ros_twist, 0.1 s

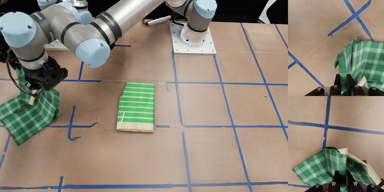R 368 -441 176, 15 2 -99, -12 99 0, 12. L 449 -306 168, -10 -13 -99, 78 -62 0, 11. Camera 860 6 810, -50 7 -86, 3 100 7

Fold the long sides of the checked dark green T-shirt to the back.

right_twist: {linear: {x: 0.031, y: 0.002, z: 0.048}, angular: {x: 0.00, y: 0.03, z: -0.30}}
right_gripper: {position: 0.000}
left_twist: {linear: {x: 0.027, y: 0.024, z: 0.048}, angular: {x: -0.05, y: -0.01, z: 0.14}}
left_gripper: {position: 0.000}
